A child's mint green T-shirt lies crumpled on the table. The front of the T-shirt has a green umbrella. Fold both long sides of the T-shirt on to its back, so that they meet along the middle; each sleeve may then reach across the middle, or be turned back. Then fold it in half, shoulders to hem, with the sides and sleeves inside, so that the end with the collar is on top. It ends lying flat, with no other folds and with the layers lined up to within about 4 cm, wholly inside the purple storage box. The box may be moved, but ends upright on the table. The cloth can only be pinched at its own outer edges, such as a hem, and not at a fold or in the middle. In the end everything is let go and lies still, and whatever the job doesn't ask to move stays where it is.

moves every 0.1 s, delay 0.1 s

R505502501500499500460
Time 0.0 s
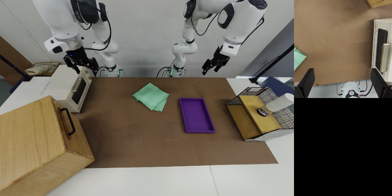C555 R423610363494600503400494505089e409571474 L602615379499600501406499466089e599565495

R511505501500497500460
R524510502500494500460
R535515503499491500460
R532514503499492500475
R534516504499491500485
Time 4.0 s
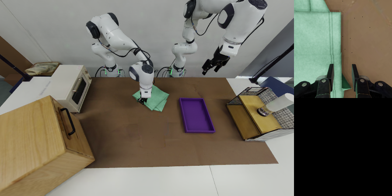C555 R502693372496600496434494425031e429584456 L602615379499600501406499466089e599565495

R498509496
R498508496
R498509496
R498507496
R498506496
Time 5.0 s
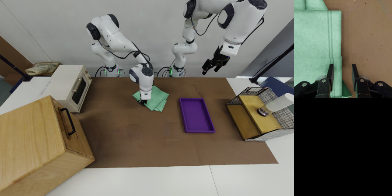C555 R502697371496600495435494425031e429585455 L602615379499600501406499466089e599565495

hold
hold
hold
hold
hold
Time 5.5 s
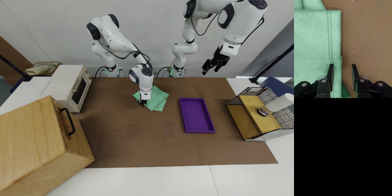C555 R502697371496600494435493425031e429585455 L602615379499600501406499466089e599565495

hold
hold
hold
R500499500500500500468
R500499500500500500468
R500499500500500500470
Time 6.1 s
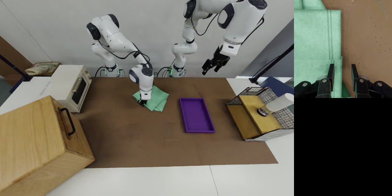C555 R502698371496600494434493425015e429585455 L602615379499600501406499466089e599565495

R500499500500500500485
R500499500500500500488
R500499500500500500488
R500499500500500500489
hold
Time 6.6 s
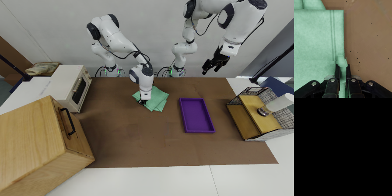C555 R502698371496600494434493425012e429585455 L602615379499600501406499466089e599565495

hold
hold
hold
R500496501
R500492501
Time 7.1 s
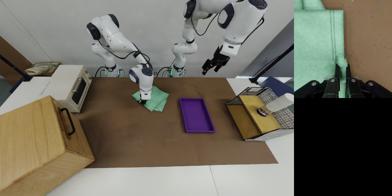C555 R502697371496600494434493425012e429584456 L602615379499600501406499466089e599565495

R501480502
R502470504
R504455508
R508443512
R514435518
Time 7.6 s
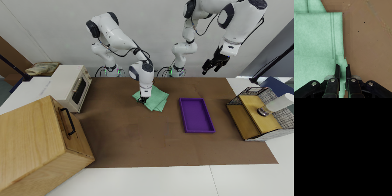C555 R502687371495600492434491425012e428582459 L602615379499600501406499466089e599565495

R519432522502500501490
R525436529500500502490
R530441534499500503490
R535450540498500504490
R538457542498500505490
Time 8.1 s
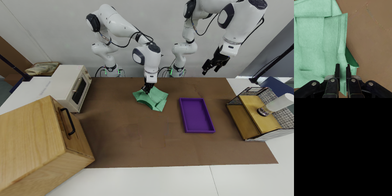C555 R511663381493599489435487425012e428577468 L602615379499600501406499466089e599565495

R536469540498500504490
R534479536499500503490
R530485531
R529492529
R531496530
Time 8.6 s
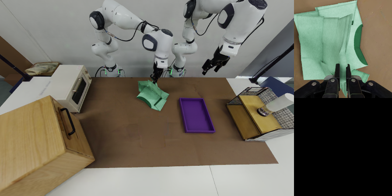C555 R524654397490598485435482426011e431575474 L602615379499600501406499466089e599565495

R532499530
R533507530
R534513529
R531516525503500502490
R527526519503500501490
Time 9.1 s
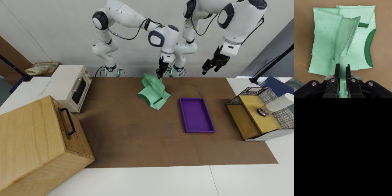C555 R535657411490598485436482426011e435577475 L602615379499600501406499466089e599565495

R524534515
R519530508
R510534498
R501538490
R490539481
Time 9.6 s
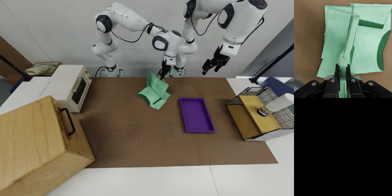C555 R539668413489598486436482426011e438579472 L602615379499600501406499466089e599565495

R482538474
R483530476
R483534480
R486534484
R489530485502498500490
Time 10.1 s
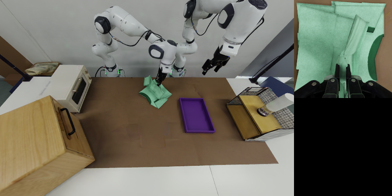C555 R532677406488598486434482427011e437579470 L602615379499600501406499466089e599565495

R493522488
R496519489501497499490
R498518491502497499490
R498520493502497499490
R498521494502497500490
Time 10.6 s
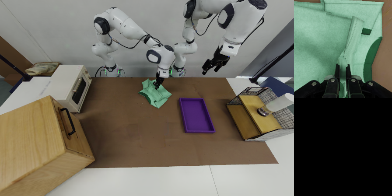C555 R529682402488598485434481427011e437580468 L602615379499600501406499466089e599565495

R498522495502498500490
R499521495503498500490
R500523496503498499490
R500525497503498499490
R500526498503498499490
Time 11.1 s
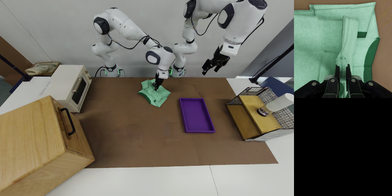C555 R528683400489598484434480427011e437580468 L602615379499600501406499466089e599565495

R500526499504498500490
R500526501504498500490
R500525502505498500490
R500525502505498500490
R501525502505498500490
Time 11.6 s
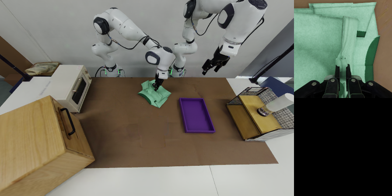C555 R528683400489598483434480427011e437580468 L602615379499600501406499466089e599565495

R501525502505498500490
R501525502505498500490
R501525502505498500490
R501525502505498500490
R501525502505498500490
R501525502505498500490
R501525502505498500490
R501525502505498500490
R500500500500500500490
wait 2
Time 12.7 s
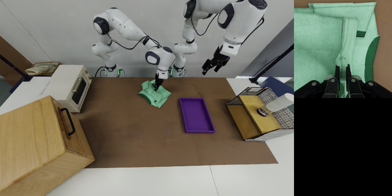C555 R528683399489598483434480427011e437580468 L602615379499600501406499466089e599565495

hold
hold
hold
hold
hold
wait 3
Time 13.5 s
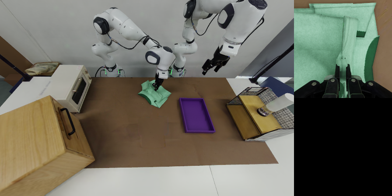C555 R528683400489598483434480427011e436580468 L602615379499600501406499466089e599565495

R499502500500500500519
R500502500500500500519
R500502500500500500519
R501501500500500500509
R502498498
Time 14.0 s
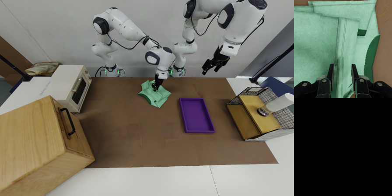C555 R527684400488598483434479427030e436580468 L602615379499600501406499466089e599565495

R503498498
R503498498
R503498498
R503498498
R502498498
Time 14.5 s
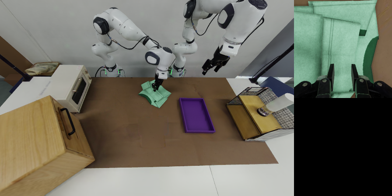C555 R527684400488598483434479427030e436580468 L602615379499600501406499466089e599565495

R502498499
R502495500
R502492501
R500486496502498500500
R498481492503496500500
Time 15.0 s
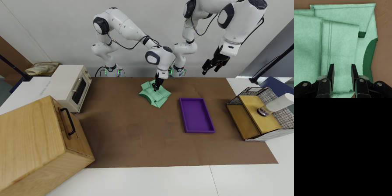C555 R529682399490598482434480427030e436580468 L602615379499600501406499466089e599565495

R492482479506491499500
R489486472508488499500
R489491475509489499500
R492499478509490499500
R497504483508490499500
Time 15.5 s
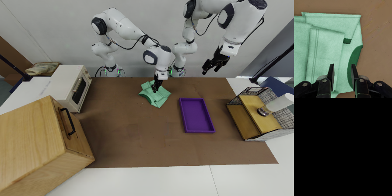C555 R525676388493599484441483421030e434581465 L602615379499600501406499466089e599565495

R499507486508491499500
R500507489507492499500
R500506491507493499500
R501504494506495499500
R501503496506495499500
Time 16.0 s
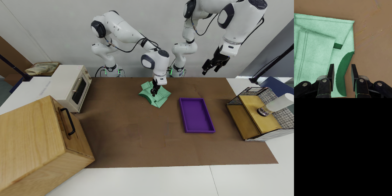C555 R523678381495599488448487416030e434583461 L602615379499600501406499466089e599565495

R501503497505496499500
R500503497505496500500
R500504497505496500500
R501503499505496500500
R501503501505497500500
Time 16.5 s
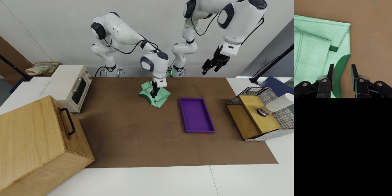C555 R523679378496599489450488414030e434584459 L602615379499600501406499466089e599565495

R501502503504497500500
R501501505504498500500
R501501505504498500500
R501500505504498500500
R501500504503498500500
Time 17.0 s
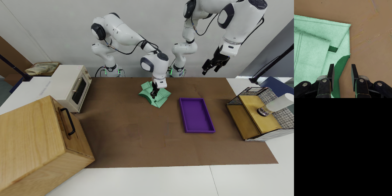C555 R523679379496599491451490413030e435585458 L602615379499600501406499466089e599565495

R501501503
R501501502
hold
hold
hold
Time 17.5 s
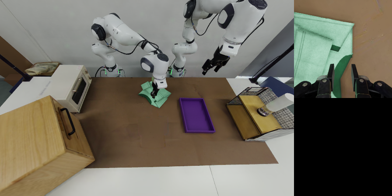C555 R523680380496600492452492413030e435585458 L602615379499600501406499466089e599565495

hold
R499498497500500499500 L502505498500501500491
R499497495499499498500 L505510495500502500491
R497499490499498496500 L511523490500503500492
R495501486498497494500 L516533485499505500500
R496502486497497494500 L517532486499505500500
R495509488497497494500 L519535485499506500500
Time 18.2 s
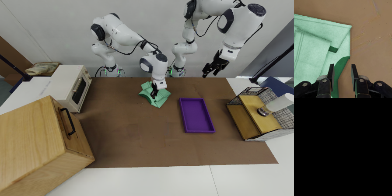C555 R523679376500600492454493411030e434585457 L605622376498600502405499468080e599566493

R496515492497497494500 L520536484499507499500
R496520493497497494500 L521539482498508499500
R496517496497498495500 L517530487499506499500
R497519497498498496500 L518531487499506499500
R497521498498498496500 L520532486498507499500
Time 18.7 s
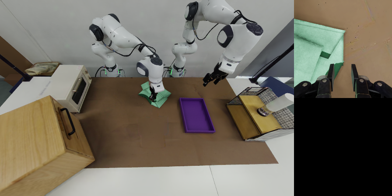C555 R522684372506599490457494410030e432586455 L611636370498600502403498475080e601567487

R498524498498498496500 L523537483498508499500
R498519499498498496500 L519529488499506498500
R498519500498499497500 L519531487499506498500
R498518500498499497500 L519533485499507498500
R498520500497499497500 L522537483498508498500
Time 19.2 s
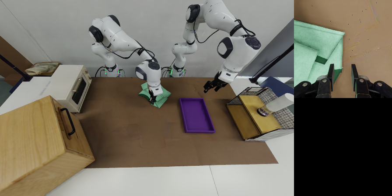C555 R522691372508599490458495410030e432587453 L616647365498600501402498480080e602568482

R498516500497499498500 L519530487499506498500
R497514499497499498500 L520531487499506499500
R497512498 L521533485499507498500
R497512497 L523537483499508498500
R496510498 L518529487499506498500
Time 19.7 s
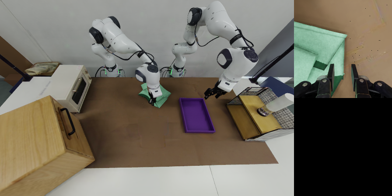C555 R523696372511599490458496409030e432588452 L622659360498600501401498487080e604571476

R496509498 L519531486499506499500
R495509497497499500500 L520532484499507499500
R495509497497499500500 L522536482498508498500
R495507497497499500500 L518528485499506499500
R496507496496499500500 L516529486499505499500
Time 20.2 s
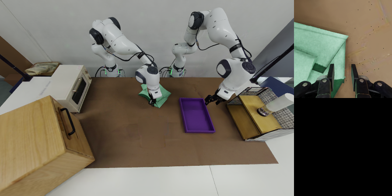C555 R523698372511599491458497409030e432589451 L627672355498600501400498493080e606574469

R496507496496499500500 L515528487499505499500
R496507496496499500500 L514527487499505499500
R496506497496500501500 L513523488499504499500
R496506497496500501500 L511520490499504499500
R496506497497500500500 L509517492499503499500
